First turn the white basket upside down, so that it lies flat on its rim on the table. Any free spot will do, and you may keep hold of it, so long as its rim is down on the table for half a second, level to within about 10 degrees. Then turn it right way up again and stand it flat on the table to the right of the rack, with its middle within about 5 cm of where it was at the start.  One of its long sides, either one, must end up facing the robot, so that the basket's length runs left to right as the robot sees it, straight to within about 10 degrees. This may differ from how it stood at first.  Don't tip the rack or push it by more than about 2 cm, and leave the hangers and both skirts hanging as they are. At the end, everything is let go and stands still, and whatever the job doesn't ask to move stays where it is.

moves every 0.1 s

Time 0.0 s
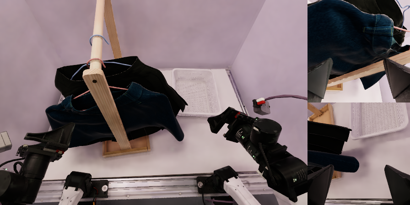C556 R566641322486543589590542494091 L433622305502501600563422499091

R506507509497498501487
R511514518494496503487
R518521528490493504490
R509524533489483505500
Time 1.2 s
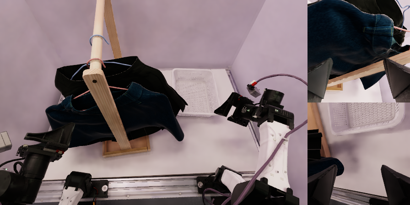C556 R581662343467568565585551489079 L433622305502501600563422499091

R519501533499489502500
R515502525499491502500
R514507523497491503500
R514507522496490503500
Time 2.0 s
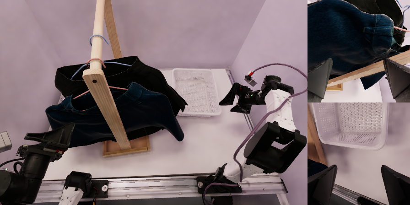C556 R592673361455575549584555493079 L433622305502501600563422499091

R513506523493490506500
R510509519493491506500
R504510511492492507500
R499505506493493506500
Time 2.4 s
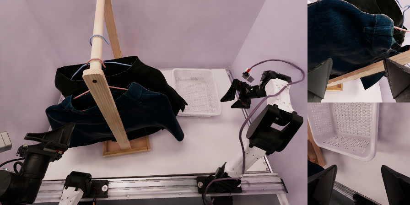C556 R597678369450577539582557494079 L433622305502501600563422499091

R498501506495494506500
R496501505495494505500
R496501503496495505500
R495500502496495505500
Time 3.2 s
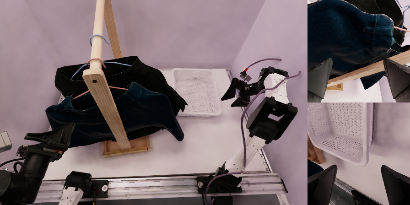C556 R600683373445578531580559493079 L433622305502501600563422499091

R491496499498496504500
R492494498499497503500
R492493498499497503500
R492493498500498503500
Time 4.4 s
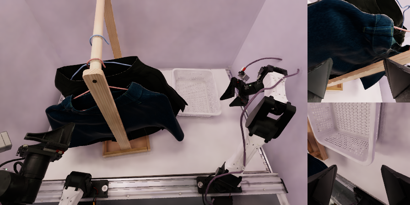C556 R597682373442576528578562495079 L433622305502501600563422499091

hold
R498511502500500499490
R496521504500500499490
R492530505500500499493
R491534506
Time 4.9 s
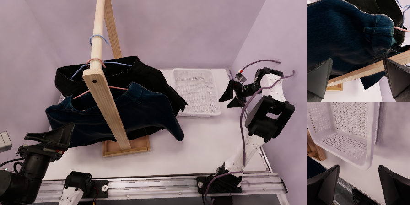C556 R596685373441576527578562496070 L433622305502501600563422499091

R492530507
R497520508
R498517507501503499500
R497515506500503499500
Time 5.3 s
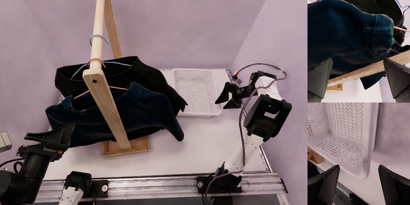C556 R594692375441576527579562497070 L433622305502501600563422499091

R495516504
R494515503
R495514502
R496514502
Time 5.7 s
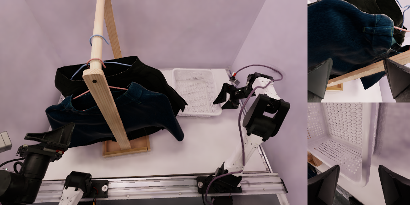C556 R592695376441576527579562497070 L433622305502501600563422499091

R496514501
R495514502
R496512501498502500495
R497510500498502500495
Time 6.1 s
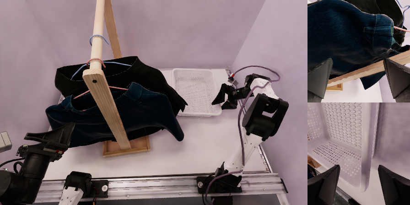C556 R591697376441576528579562497067 L433622305502501600563422499091

R499508499
R500507498
R499507498498502500500
R499507497498502500500
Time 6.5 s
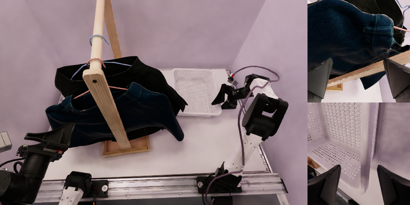C556 R591698377441576528579562496065 L433622305502501600563422499091

R499506498498502500490
R500503499499501500490
R501500501500501499493
hold
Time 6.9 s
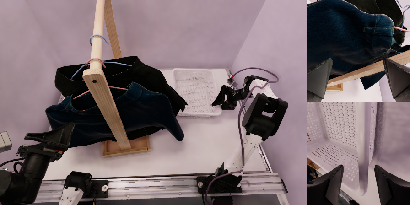C556 R590699376441576528578562495056 L433622305502501600563422499091

hold
hold
R501499499500500499460
R501499499500499499460
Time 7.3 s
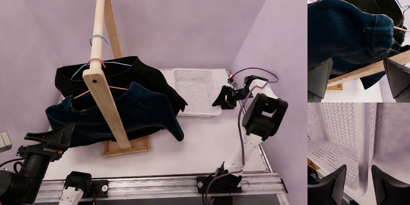C556 R591699376442576528578562494031 L433622305502501600563422499091

R501499499500500499460
R501499499500500500483
R500499499500500500486
R500499499500500500486
R500499499500500500486
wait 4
R497499498500504500490
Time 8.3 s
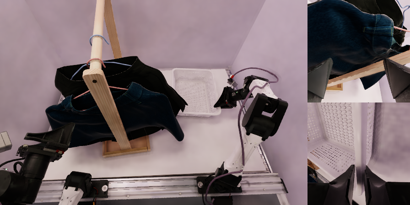C556 R591699376442577528579562494015 L433622305502501600563422499091

R495499496500507500490
R489499494500515500490
R485498495500520500490
R481498497500525499490
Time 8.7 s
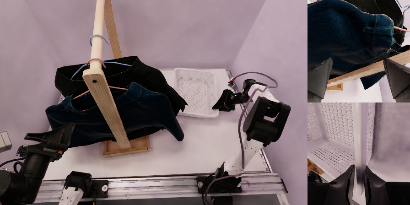C556 R587699372445576534577562486015 L433622305502501600563422499091

R480498502500527499490
R482498508500530499490
R485498511500532498490
R487498515500533498490
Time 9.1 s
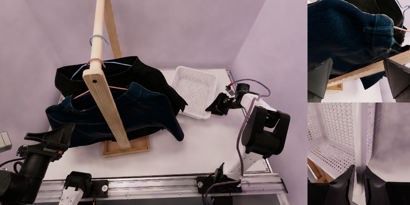C556 R578699369451576543573562472015 L433622305502501600563422499091

R488497517500535498490
R487497520500535499490
R488497521500536499490
R489497524500537499490
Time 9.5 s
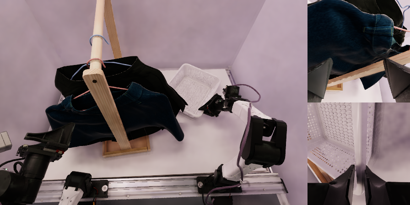C556 R568699371465577553564561453015 L433622305502501600563422499091

R490498525501538499490
R491498526501538499490
R492498527501539499490
R495498527501536499490
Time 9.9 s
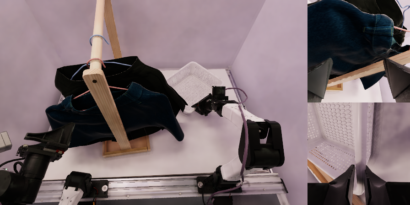C556 R559699375480578559551560438015 L433622305502501600563422499091

R498499526501534499490
R503499524502529498490
R506500523502525498490
R510500520502519498490
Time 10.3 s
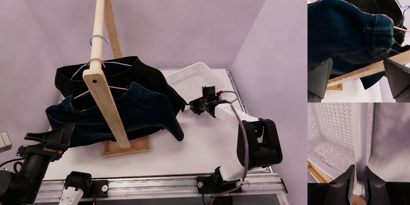C556 R555699378492579561538559429015 L433622305502501600563422499091

R511500518502514498490
R512500515502511498526
R511500514502509498526
R510500513501508498524
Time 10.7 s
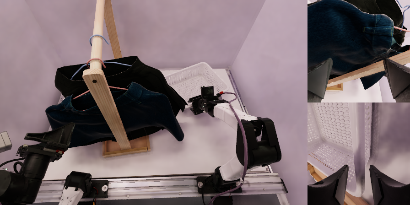C556 R556700379497579561533559426039 L433622305502501600563422499091

R508498512502505498500
R506495512502503498500
R504493510503502499500
R502493507
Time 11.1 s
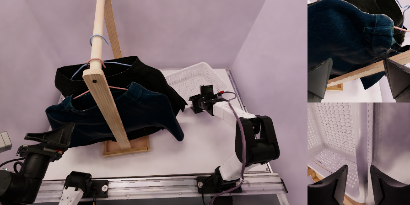C556 R558700381500578562531559425040 L433622305502501600563422499091

R505489497504499502506
R508482489506497504506
R520476488512495507505
R531473488517493510500
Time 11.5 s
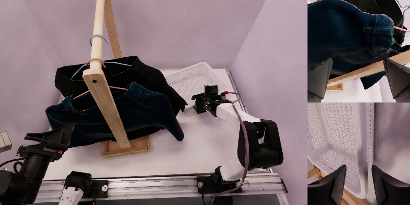C556 R563696380499575566527564428046 L433622305502501600563422499091

R525480491515491509500
R524487499517488510500
R520492503519485511500
R512494502517485509500
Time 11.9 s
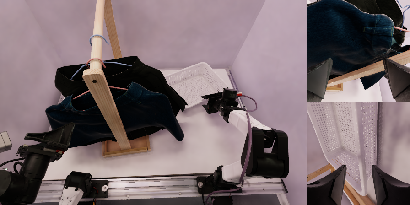C556 R576692381492564576521576438046 L433622305502501600563422499091

R515497504518486509500
R508498506518485509500
R505500505517484509500
R507502503517486508500
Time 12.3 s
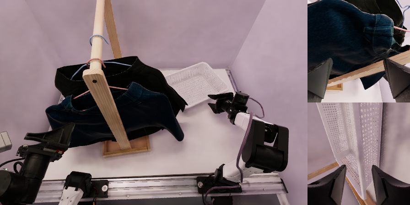C556 R583693384482553583516584449046 L433622305502501600563422499091

R502499503518486507500
R498498502518487506500
R496497500516488506500
R494495498513490504500
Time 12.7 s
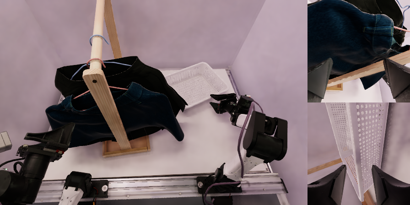C556 R587695386475542587513591460046 L433622305502501600563422499091

R493495497513490505500
R493498497513490506500
R493503497513490508500
R494505496513491508500
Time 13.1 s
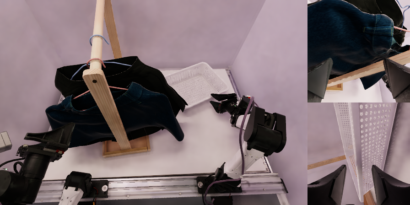C556 R587696388469532590510595469046 L433622305502501600563422499091

R492499494511492506500
R491493493509493503500
R491489492507493501500
R492492491505494501500
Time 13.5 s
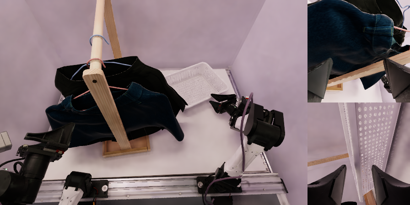C556 R587696389466526591507597475046 L433622305502501600563422499091

R492495491504495501500
R493497491503495501500
R494498492502496500500
R496499494501497500500
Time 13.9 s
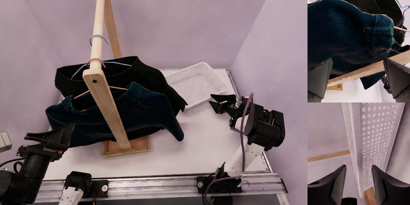C556 R586695388463523590507597478046 L433622305502501600563422499091

R497500496
R499499498
hold
hold
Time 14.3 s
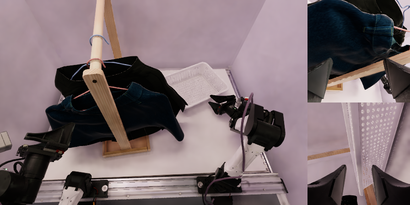C556 R585695387462523589507597478046 L433622305502501600563422499091

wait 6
R497499504500499499491
R495499506500498500491
R493500508500497500492
R493499510500496500500
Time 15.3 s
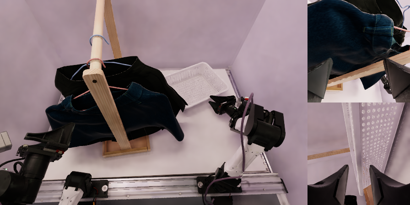C556 R585695387462523590507597478037 L433622305502501600563422499091

R492499511500496500500
R489501512500495500500
R487504511499494501500
R488506509498495501464
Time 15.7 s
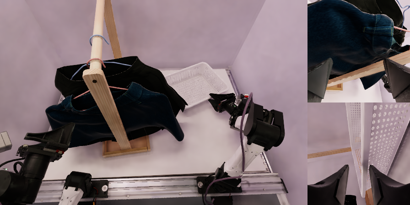C556 R584693389460521589509598481031 L433622305502501600563422499091

R491508506498496501464
R492510504497496502477
R493509504497497502494
R493509504497497502494
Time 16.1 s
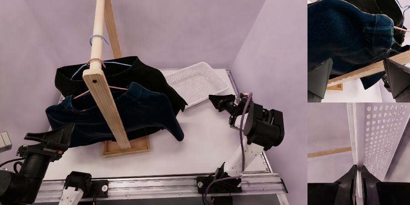C556 R584693390459521589509598481008 L433622305502501600563422499091

R493509504497497502494
R493509503497497502494
R494508501497498502494
R495507499497498501493
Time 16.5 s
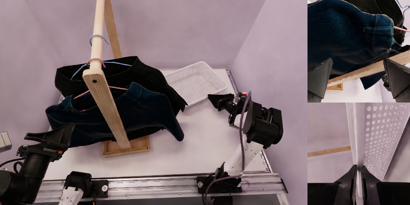C556 R583694391458521588509598481008 L433622305502501600563422499091

R496506498497499501493
R497505498
R498505497
R498505498
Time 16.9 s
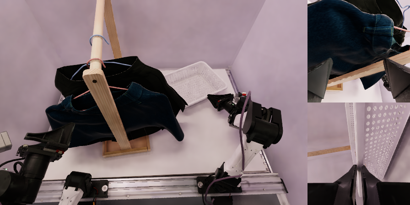C556 R583694391457521588510598481008 L433622305502501600563422499091

R499504498
R499504498
R499503498
R500503498
